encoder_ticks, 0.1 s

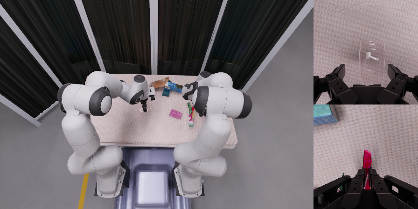R joints -21 14 10 -139 -4 153 -34, 482 -336 69, 0 1 -100, -31 -95 -1, 6. L joints 13 18 -34 -138 19 153 -3, 455 48 68, 1 -3 -100, -98 -19 0, 80. Camera -194 -38 1204, 50 -1 -86, 0 -100 1
1810,2212,2162,464,2002,3789,1658,6,2193,2253,1662,475,2266,3788,2014,80

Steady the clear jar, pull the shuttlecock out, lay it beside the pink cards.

1819,2268,2149,490,1970,3821,1669,0,2299,2053,1590,370,2053,3727,2250,80
